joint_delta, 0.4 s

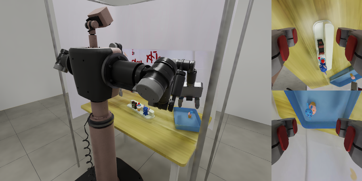R joints -58 107 -102 115 -10 -115 -12, 557 -353 107, 54 14 -83, -33 94 -6, 106. L joints -148 -100 137 -87 -48 119 -140, 409 162 125, 2 -18 -98, 93 -37 9, 106. Camera -414 -637 572, 72 61 -34, 64 -76 0

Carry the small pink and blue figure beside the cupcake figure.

R519495534457495505537501 L509493488494515513506501
